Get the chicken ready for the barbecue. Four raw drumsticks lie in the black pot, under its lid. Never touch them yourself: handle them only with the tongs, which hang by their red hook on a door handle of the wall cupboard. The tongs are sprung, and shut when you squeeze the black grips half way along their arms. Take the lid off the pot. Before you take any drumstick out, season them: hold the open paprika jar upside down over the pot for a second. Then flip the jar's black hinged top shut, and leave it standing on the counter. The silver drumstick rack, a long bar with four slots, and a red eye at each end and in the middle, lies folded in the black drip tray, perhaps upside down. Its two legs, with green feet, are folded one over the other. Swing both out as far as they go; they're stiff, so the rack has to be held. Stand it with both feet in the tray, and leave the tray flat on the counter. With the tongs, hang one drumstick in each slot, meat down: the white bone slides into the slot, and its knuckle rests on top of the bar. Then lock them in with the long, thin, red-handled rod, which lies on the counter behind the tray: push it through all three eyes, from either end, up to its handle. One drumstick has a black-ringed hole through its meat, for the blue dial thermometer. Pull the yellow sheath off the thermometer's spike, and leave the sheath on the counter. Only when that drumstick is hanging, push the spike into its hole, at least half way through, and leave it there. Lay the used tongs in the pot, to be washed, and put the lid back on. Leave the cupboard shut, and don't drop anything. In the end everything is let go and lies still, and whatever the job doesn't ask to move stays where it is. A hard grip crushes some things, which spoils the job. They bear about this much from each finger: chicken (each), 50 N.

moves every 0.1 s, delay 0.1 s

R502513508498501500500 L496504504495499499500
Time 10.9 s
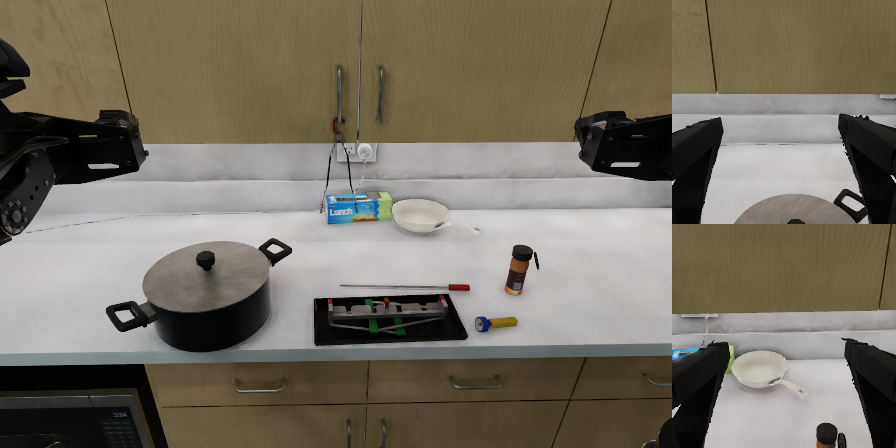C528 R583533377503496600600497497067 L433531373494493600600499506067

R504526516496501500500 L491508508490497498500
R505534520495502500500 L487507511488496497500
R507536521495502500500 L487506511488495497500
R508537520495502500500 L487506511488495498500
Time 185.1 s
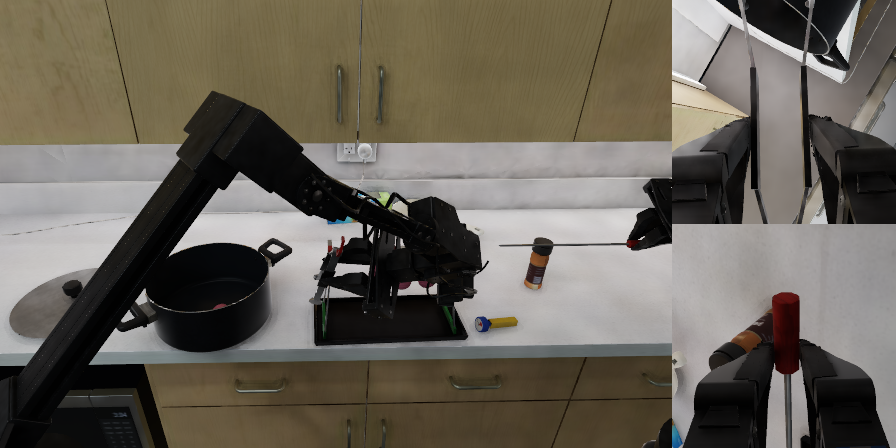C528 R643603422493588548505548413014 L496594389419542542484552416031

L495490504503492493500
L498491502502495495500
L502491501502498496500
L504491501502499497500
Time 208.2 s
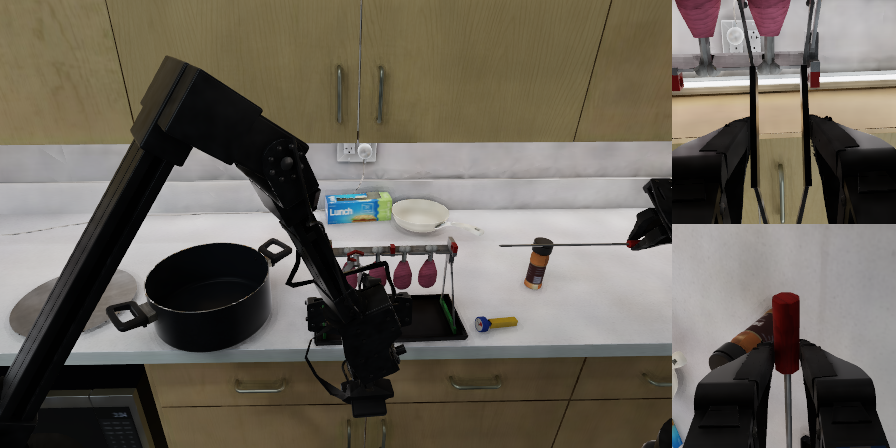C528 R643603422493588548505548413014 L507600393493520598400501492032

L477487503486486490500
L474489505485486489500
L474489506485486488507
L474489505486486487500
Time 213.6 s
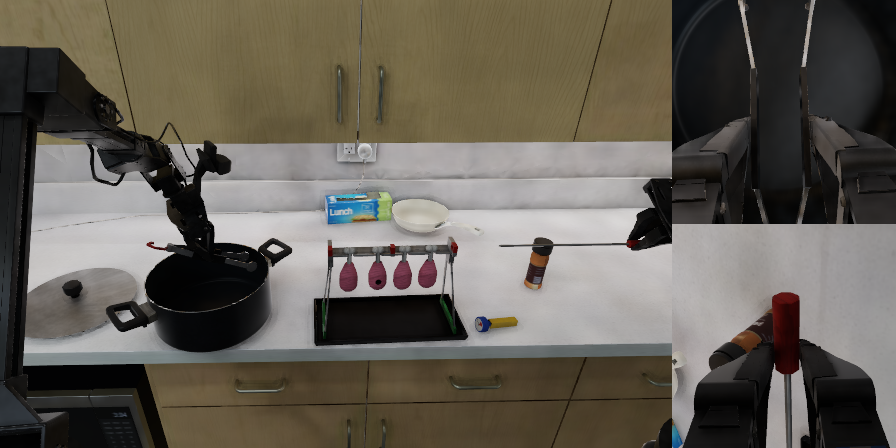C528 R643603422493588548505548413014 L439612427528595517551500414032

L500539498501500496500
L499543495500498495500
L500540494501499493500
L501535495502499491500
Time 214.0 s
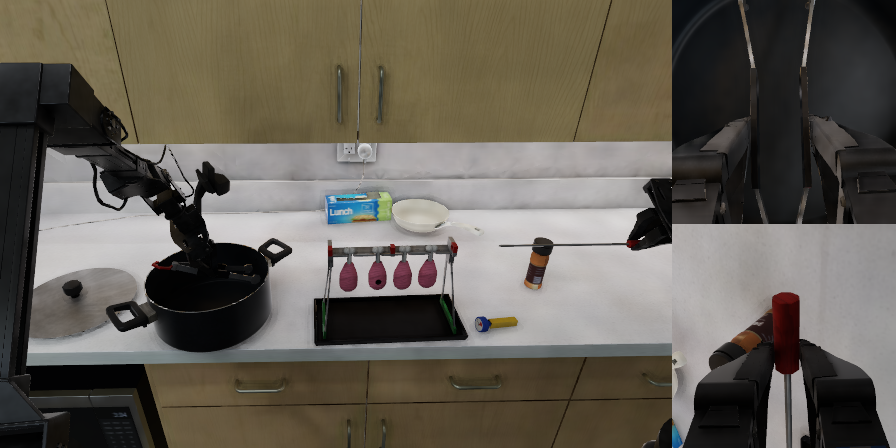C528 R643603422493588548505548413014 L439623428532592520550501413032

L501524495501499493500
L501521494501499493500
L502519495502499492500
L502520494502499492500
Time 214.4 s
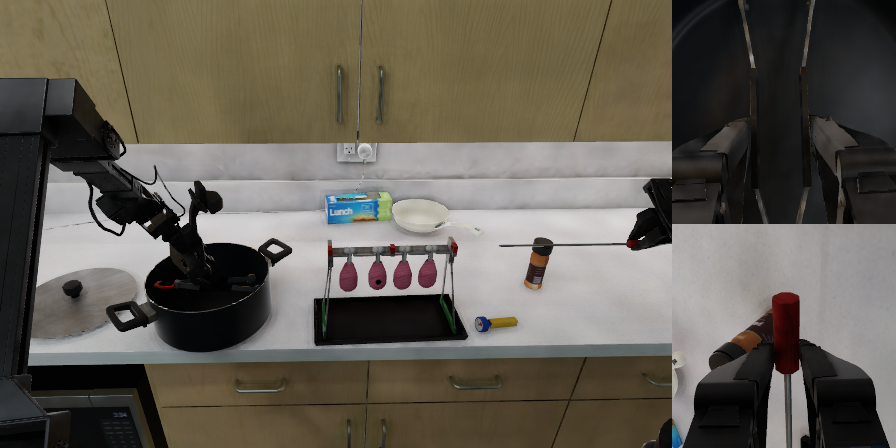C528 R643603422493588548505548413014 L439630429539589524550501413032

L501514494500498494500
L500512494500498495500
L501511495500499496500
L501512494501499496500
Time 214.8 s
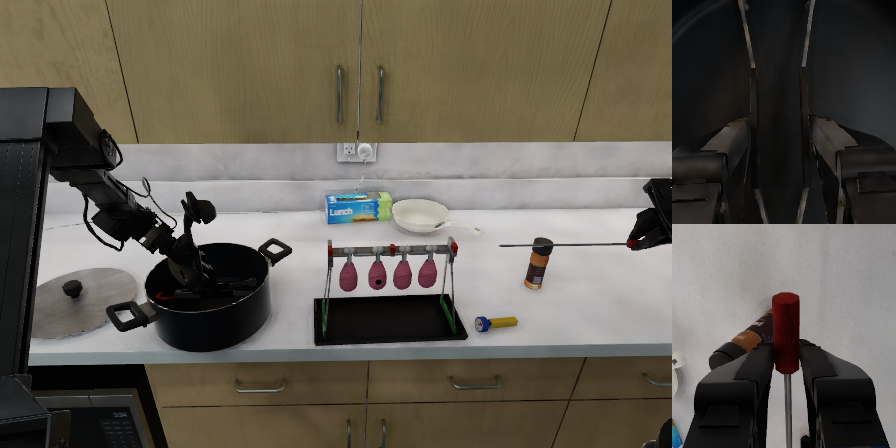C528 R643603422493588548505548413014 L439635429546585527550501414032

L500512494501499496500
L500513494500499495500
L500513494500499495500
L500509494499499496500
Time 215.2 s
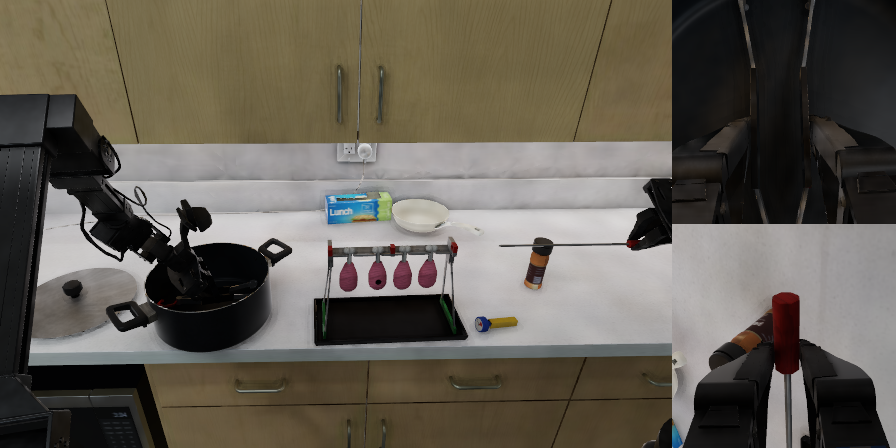C528 R643603422493588548505548413014 L439638429549581531551502414032

L500506495
L501504494
L501503494
L501502495
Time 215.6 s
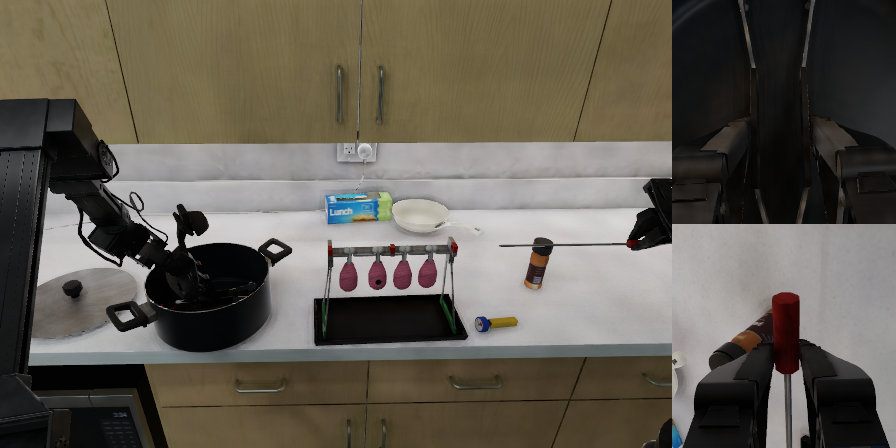C528 R643603422493588548505548413014 L439639429551580532551501414032

L502502496
L501502496
L500502496
L501502497
L500501498
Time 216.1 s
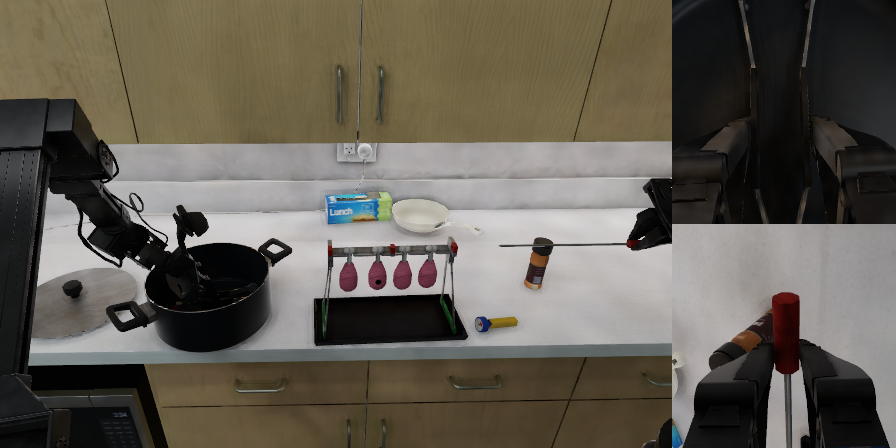C528 R643603422493588548505548413014 L439640428551580531551500414032

hold
hold
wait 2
L500500500500500500514
L501500500500500500509
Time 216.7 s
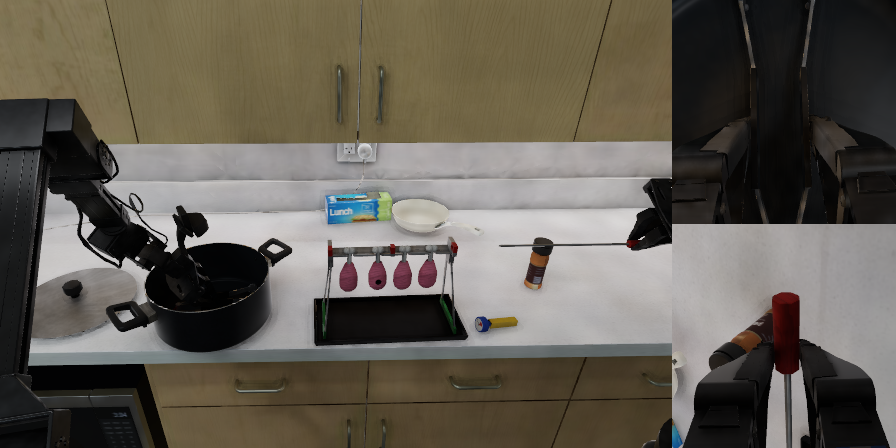C528 R643603422493588548505548413014 L439640427551580531551500414032

hold
hold
hold
hold
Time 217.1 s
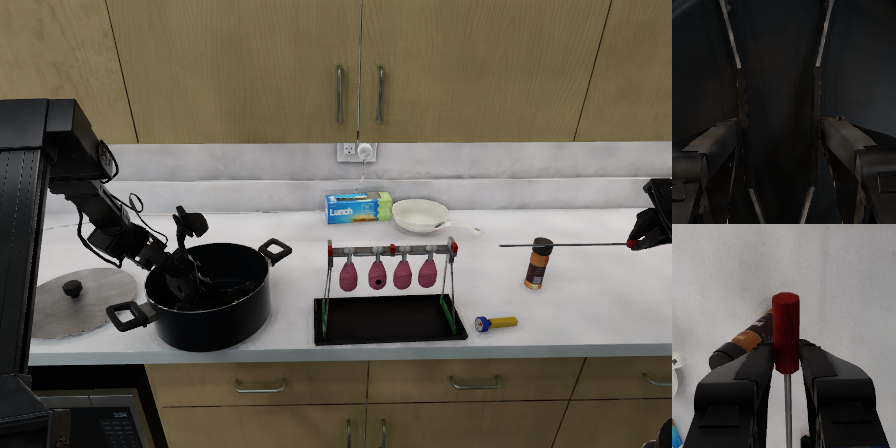C528 R643603422493588548505548413014 L439640427551580530551500414044

L501500500500500500513
L500500501501500501513
L500500501501500500507
hold
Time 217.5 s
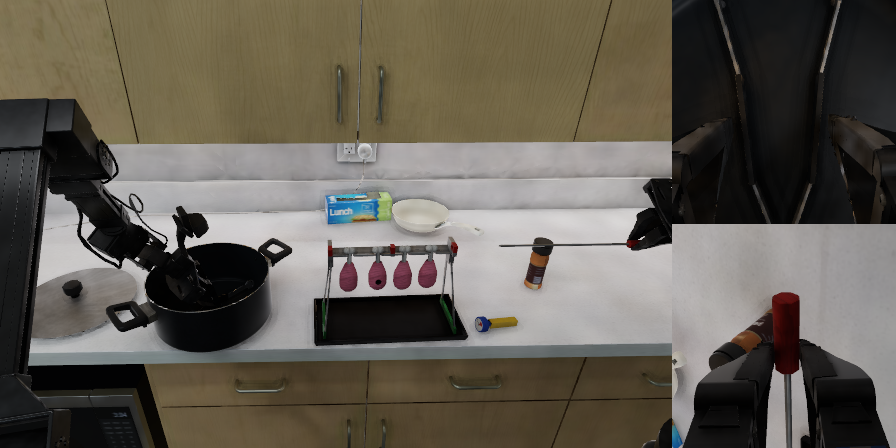C528 R643603422493588548505548413014 L439640427551580531552500414055

hold
hold
L500476502
L500452504
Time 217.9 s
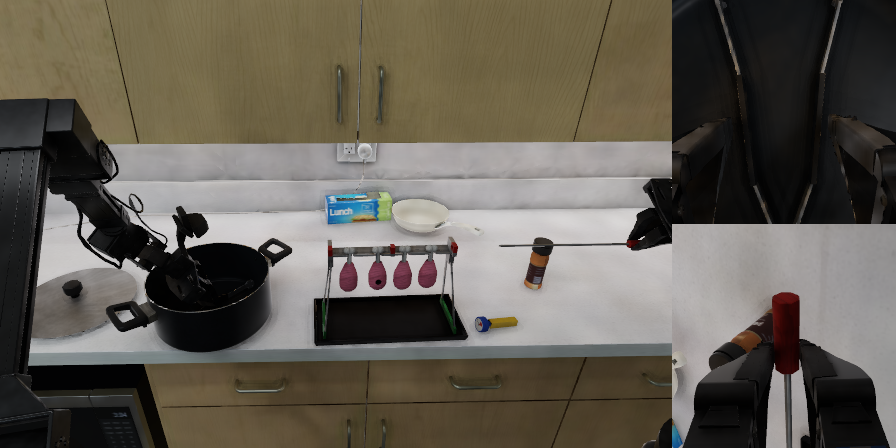C528 R643603422493588548505548413014 L439640427551580531551500414056

L500432504
L499424503
L506439500502503497500
L513453499502505492500
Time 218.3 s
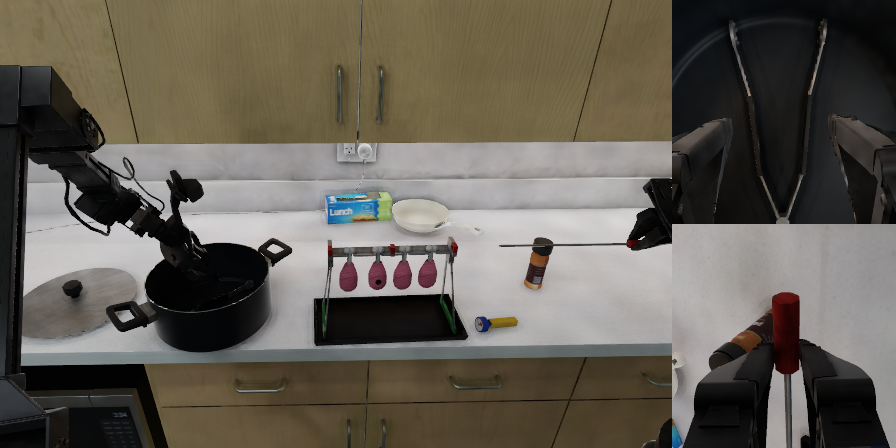C528 R643603422493588548505548413014 L440620428552580530551499414056

L522471498503507486500
L527479501505508483500
L529484502506509481500
L530490501505509479500
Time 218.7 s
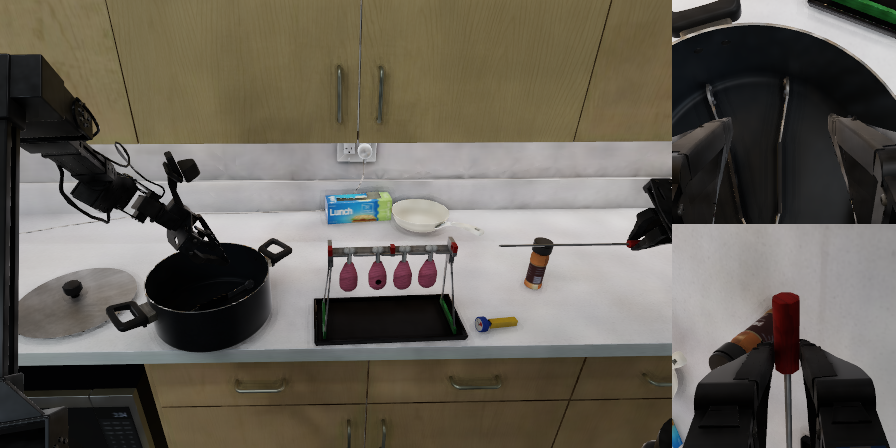C528 R643603422493588548505548413014 L447611426565571527543495410056

L531492499505509479500
L531492498506509479500
L532492497506509479506
L533492495506509479506
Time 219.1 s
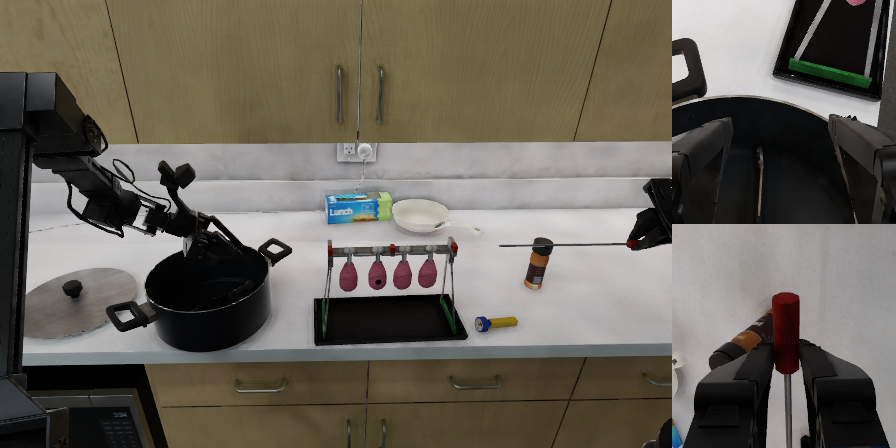C528 R643603422493588548505548413014 L457609425583551523531492405056

L535492494507509478507
L535492493507508478500
L535492492507508478500
L536491492507508478500
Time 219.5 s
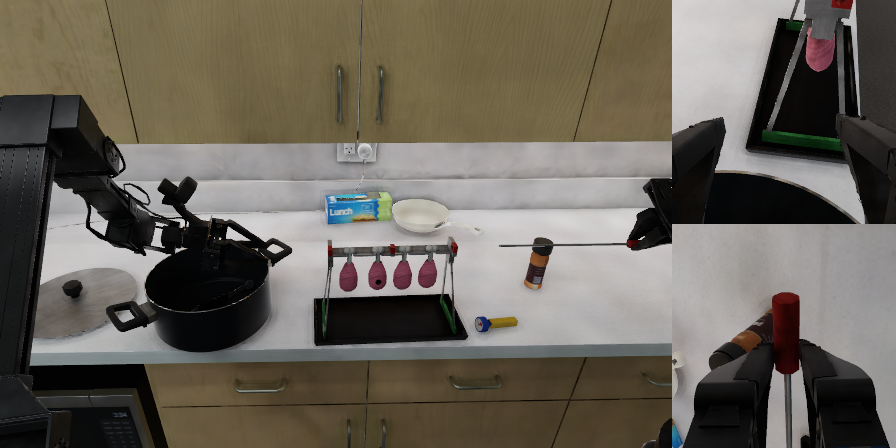C528 R643603422493588548505548413014 L468607423595526517519494402064

L534492491507507480500
L531493491506506482500
L526494492505505485500
L521495496503503490500
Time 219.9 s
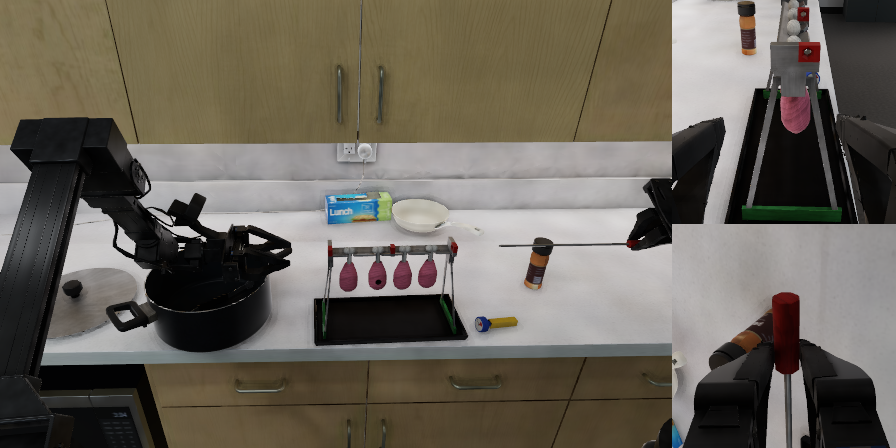C528 R643603422493588548505548413014 L480605420599501510510499401065

L517496498503501494500
L515497499502501497500
L512498500
L511498499501501498500
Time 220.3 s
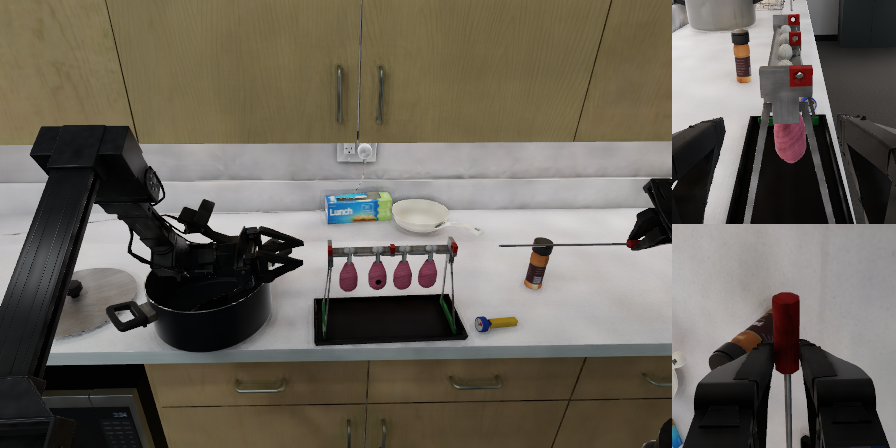C528 R643603422493588548505548413014 L486604418599492508508501400065

L510499500
L511498499501501498500
L510498499501501498500
L508499499
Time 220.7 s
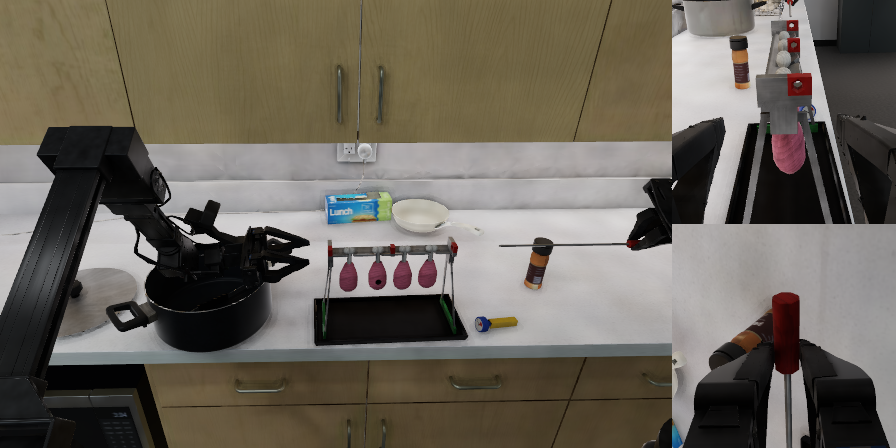C528 R643603422493588548505548413014 L489603418599490507508501400065

L505499500
L503499501
L502498501
L502499501
L502499500
hold
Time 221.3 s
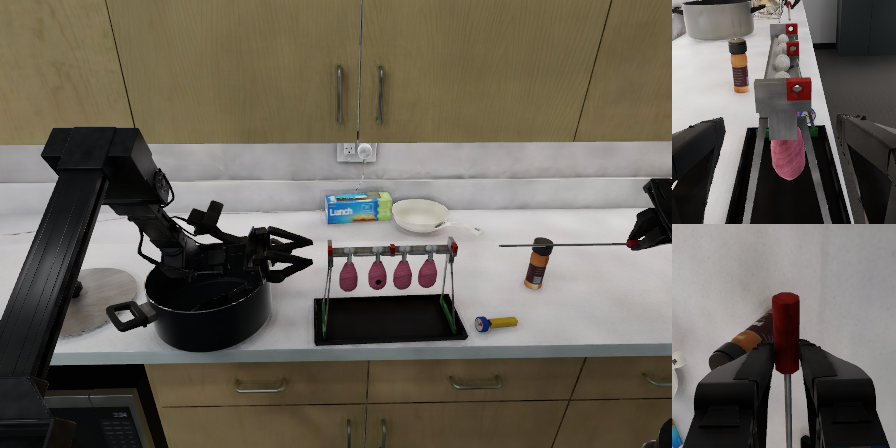C528 R643603422493588548505548413014 L490603418599490507507502400065

hold
hold
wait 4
L507500500499501500500
L514500499498502500500
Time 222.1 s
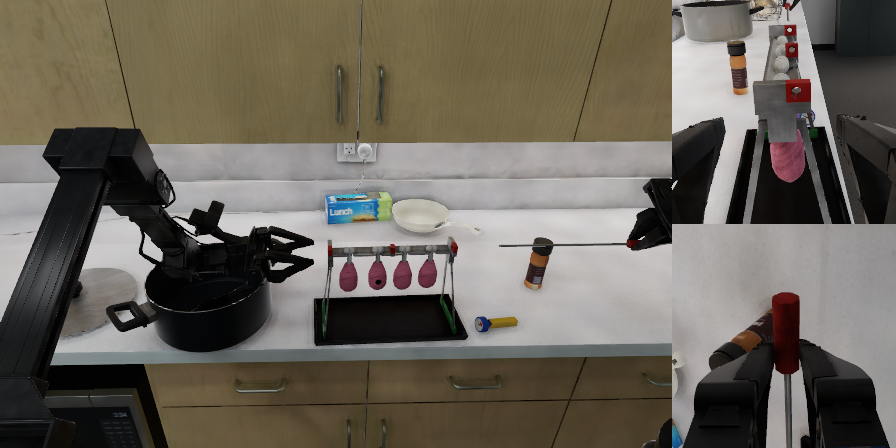C528 R643603422493588548505548413014 L491603418599489506507502400065

L513500499
L513500499
L511500501
L511500501498501500500
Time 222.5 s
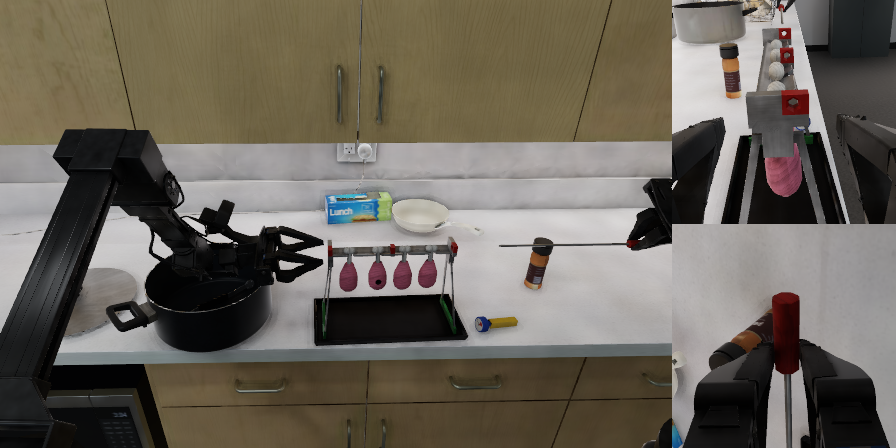C528 R643603422493588548505548413014 L495603418599489504505502400065

L508500501
L508500500499501500487
L507500501499500500487
L508499501499499501493
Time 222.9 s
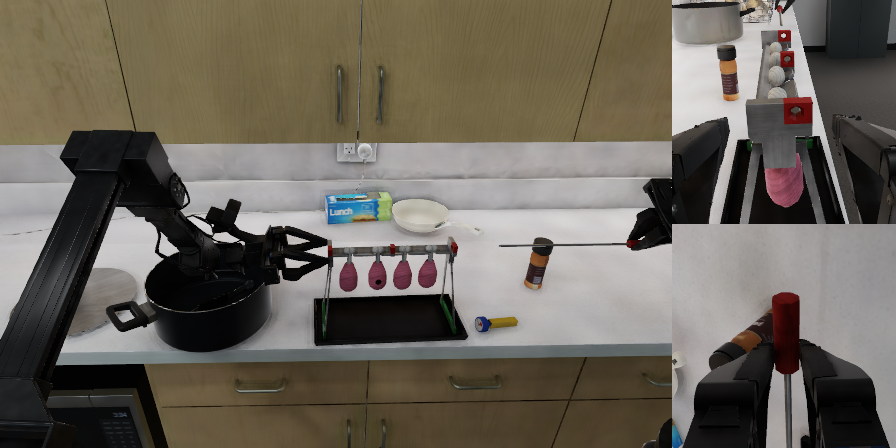C528 R643603422493588548505548413014 L498603418599489504504501400056

L509500500
L507499500
L504498499
L501498500
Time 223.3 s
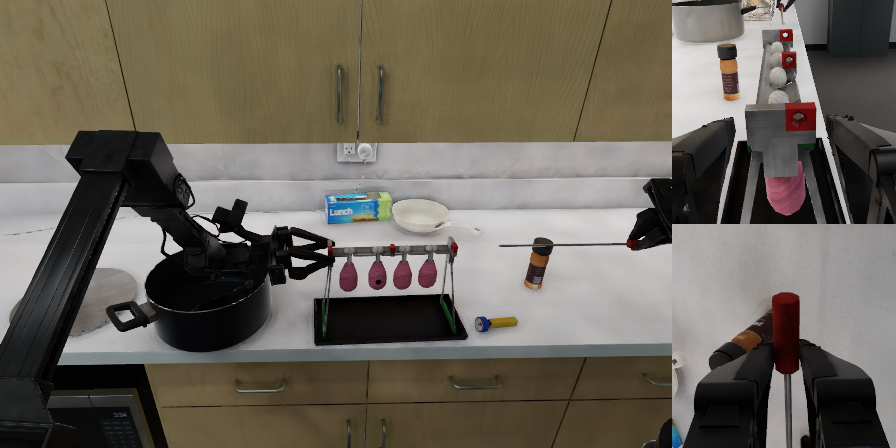C528 R643603422493588548505548413014 L501603418599490504504501400053

L500498499
hold
L500498500
L500497500
L500497500
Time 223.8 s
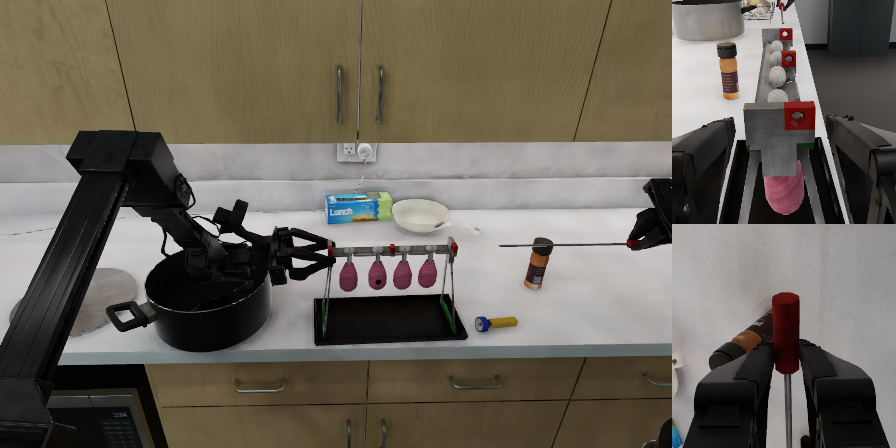C528 R643603422493588548505548413014 L501603418599490505505500400053

L500497500
L500497501
L500498501
hold
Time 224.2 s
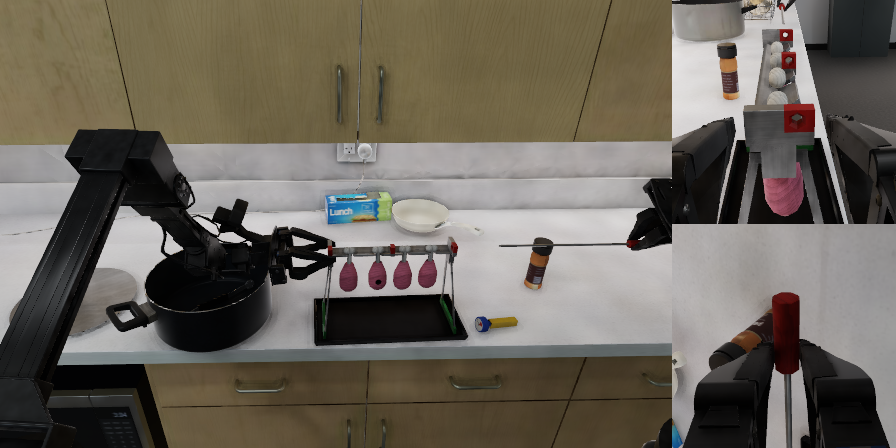C528 R643603422493588548505548413014 L501603418599490505505500400053

hold
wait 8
L500500500500500500478
L500500500500500500478
L500500500500500500487
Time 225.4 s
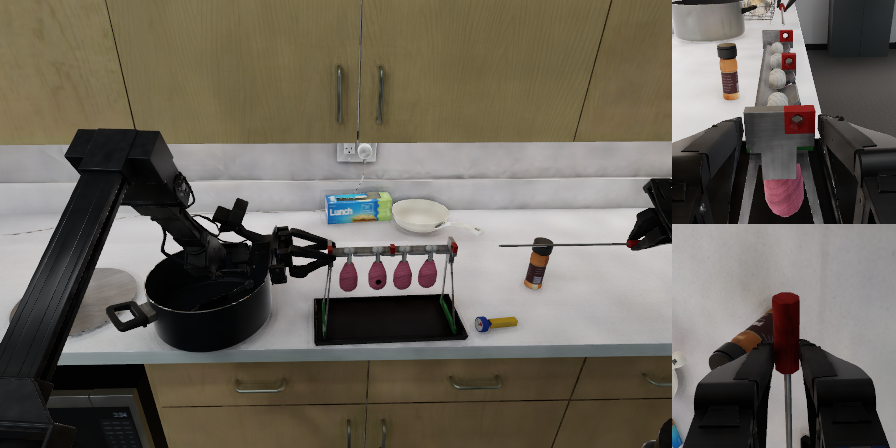C528 R643603422493588548505548413014 L501603418599490505505500400041

L500500500500500500493
L500500500500500500493
L500500500500500500492
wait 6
R492499500500499499490
R486498501
R479497502
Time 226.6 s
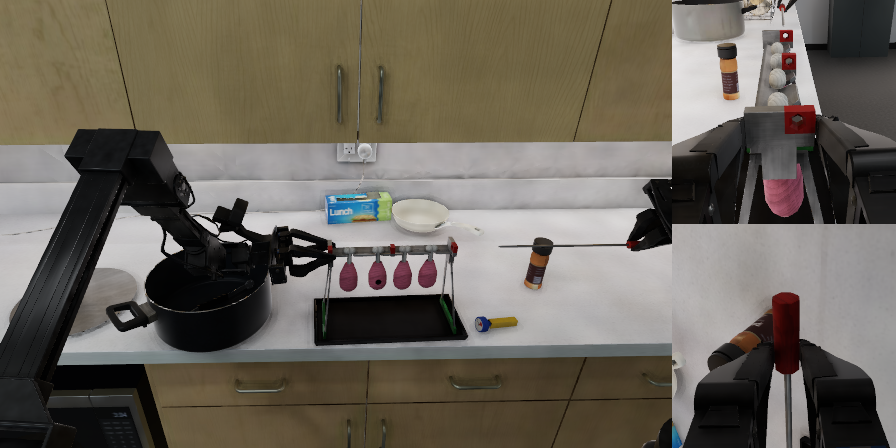C528 R643603422493588548505548412014 L501603418599490505505500400038

R475494503501498498490
R476494503
R478495501
R480495500
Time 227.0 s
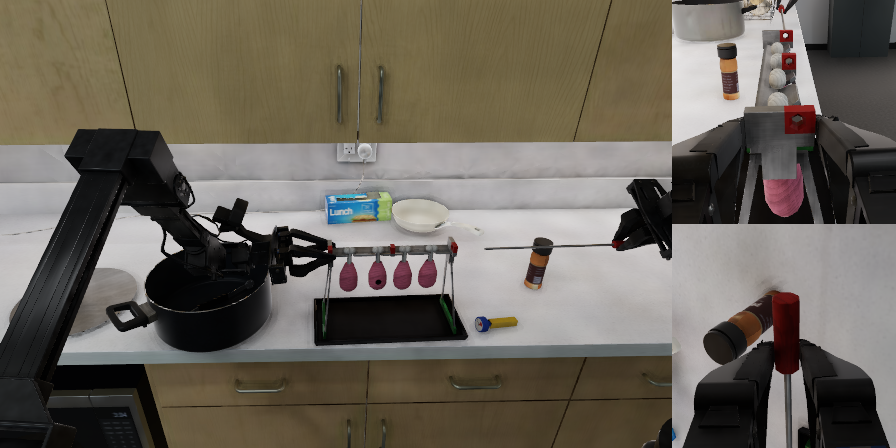C528 R636603423493588548506548413014 L501603418599490505505500400038

R481496500
R487496501
R488497500
R489498499
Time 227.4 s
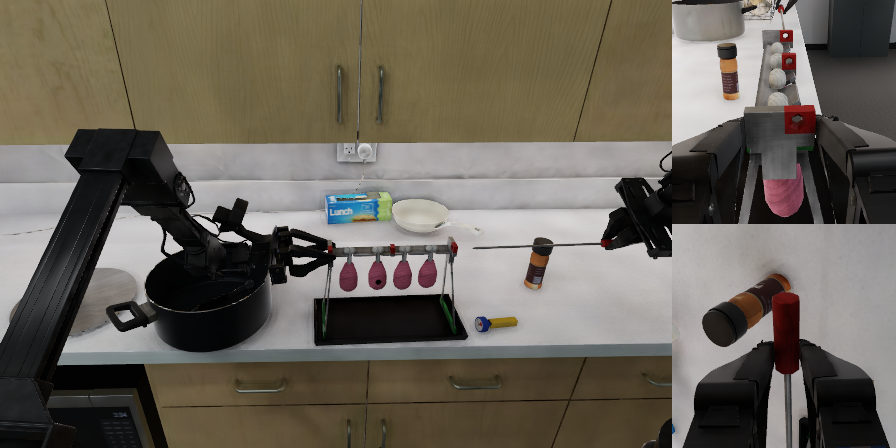C528 R630603423493587548507548413014 L501603418599490505505500400038

R488497500
R490497501
R491497500
R490497500
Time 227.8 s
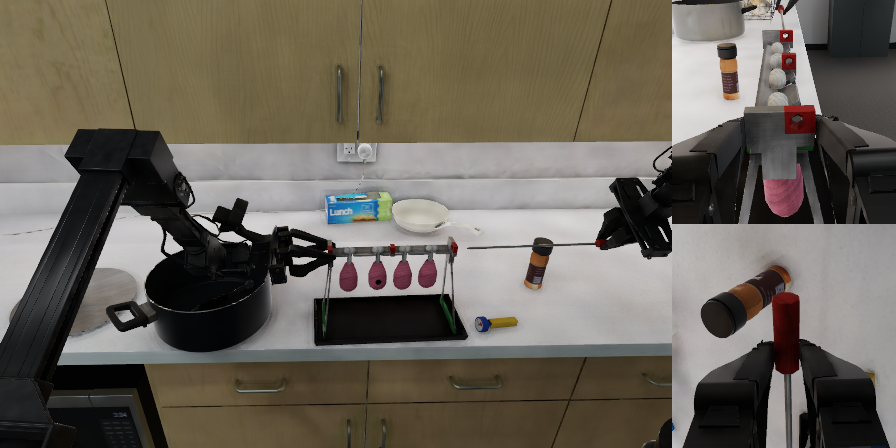C528 R628603422494587548507548413014 L501603418599490505505500400038

R489498500
R489498500
R492497500
R495497500
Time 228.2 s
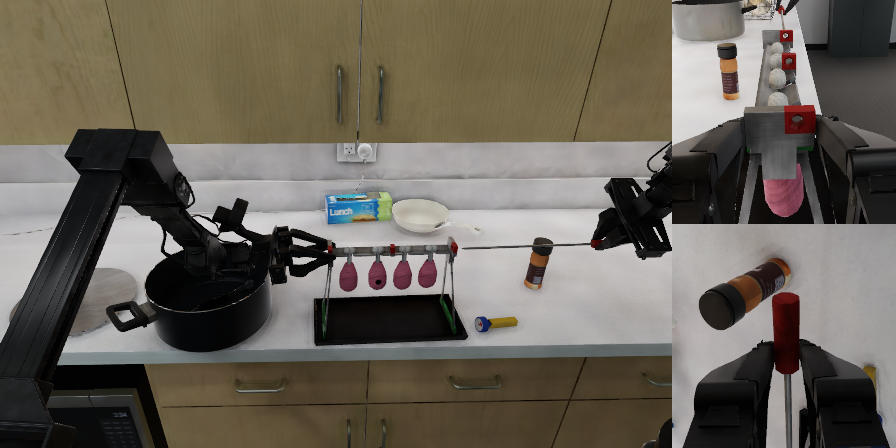C528 R625603422494587548507549413014 L501603418599490505505500400038

R496498500
R496499500
R497498500
R497499499
R497498500
R499498500
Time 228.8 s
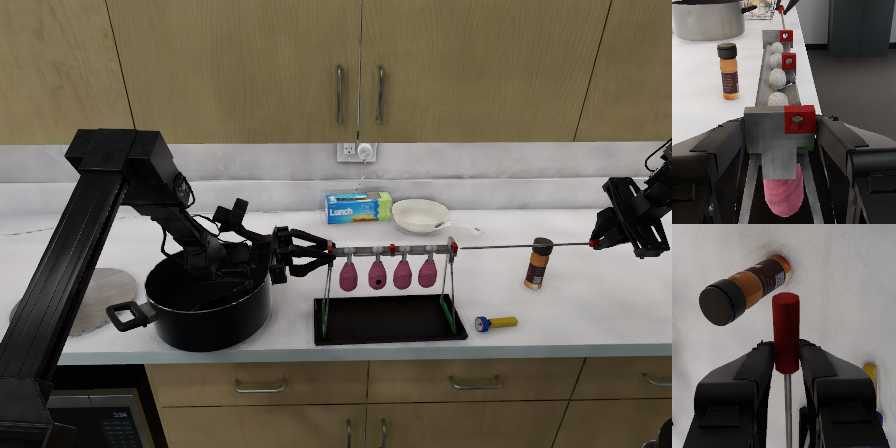C528 R625603422494587548507549413014 L501603418599490505505500400038

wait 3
R498500500
R497499500
R495499500
R493500500
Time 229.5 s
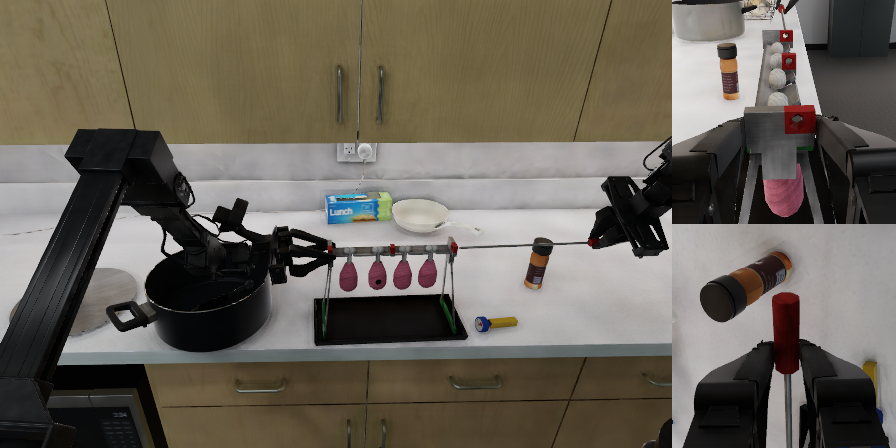C528 R624602422494587548507549413014 L501603418599490505505500400038

R495500500
R494500500
R493500500
R493500500
